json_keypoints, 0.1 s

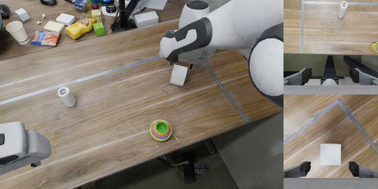R 597 -345 120, 0 -1 -100, -60 -80 0, 78. L 324 251 299, -3 -1 -100, 1 -100 1, 78. Camera 152 7 752, 49 -18 -85, -35 -94 0
{"right": {"points": [597.0, -344.6, 240.2, 626.6, -306.1, 120.0, 567.9, -384.6, 120.4]}, "left": {"points": [328.4, 252.3, 419.2, 325.2, 201.6, 300.0, 323.8, 299.6, 298.6]}}

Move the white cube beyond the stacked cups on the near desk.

{"right": {"points": [603.2, -348.6, 222.7, 633.0, -309.5, 102.8, 573.4, -387.3, 102.6]}}
